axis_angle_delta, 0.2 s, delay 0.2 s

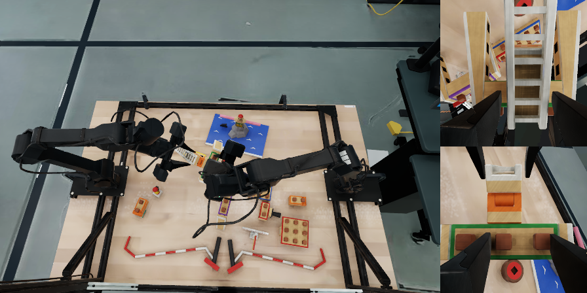R 2 43 240, 59 51 -62, 81 -38 45, 45. L 24 125 234, 0 -78 -63, 81 -37 46, 41. Camera -307 13 1034, 42 1 -91, 2 -100 0

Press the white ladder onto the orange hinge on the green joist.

right position: 0.0 0.0 0.0; rotation: 0.94 0.32 -0.07 0.1; gripper: 0.0
left position: 0.0 1.0 0.6; rotation: 0.79 0.61 -0.03 0.1; gripper: 4.3
